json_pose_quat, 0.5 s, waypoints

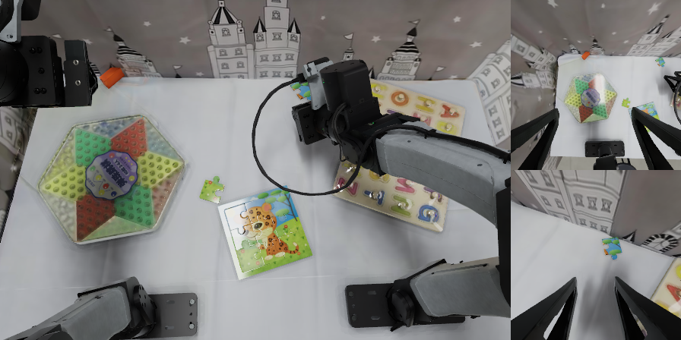R 362 -88 68, 63 24 -74, 34 -94 -1, 51. L 271 271 314, 47 0 -88, 0 -100 0, 98. Camera 10 38 684, 35 -3 -94, -4 -100 1
{"right": {"position": [0.362, -0.088, 0.068], "rotation": [0.067, -0.918, -0.161, -0.356], "gripper": 0.051}, "left": {"position": [0.271, 0.271, 0.314], "rotation": [0.001, 0.970, 0.001, 0.243], "gripper": 0.098}}

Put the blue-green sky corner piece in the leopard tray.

{"right": {"position": [0.432, -0.103, 0.060], "rotation": [0.091, -0.893, -0.215, -0.384]}, "left": {"rotation": [0.002, 0.970, 0.002, 0.243]}}
